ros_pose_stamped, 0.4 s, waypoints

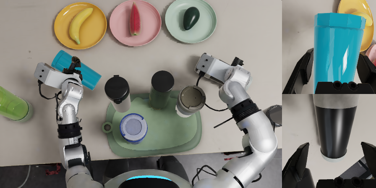R 368 -274 98, 35 -18 -92, 81 -44 39, 82. L 415 250 78, 74 21 -64, 63 -53 56, 64. Camera 76 16 939, 27 0 -96, -1 -100 0
right_pose: {position: {x: 0.3678, y: -0.2737, z: 0.0983}, orientation: {x: 0.842, y: 0.500, z: 0.106, w: 0.171}}
right_gripper: {position: 0.0816}
left_pose: {position: {x: 0.4148, y: 0.2495, z: 0.0782}, orientation: {x: 0.775, y: 0.469, z: 0.409, w: 0.113}}
left_gripper: {position: 0.0638}

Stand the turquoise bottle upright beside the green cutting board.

right_pose: {position: {x: 0.3671, y: -0.2729, z: 0.0983}, orientation: {x: 0.844, y: 0.498, z: 0.109, w: 0.168}}
right_gripper: {position: 0.0822}
left_pose: {position: {x: 0.3531, y: 0.2817, z: 0.1185}, orientation: {x: 0.656, y: 0.402, z: 0.639, w: -0.013}}
left_gripper: {position: 0.0233}
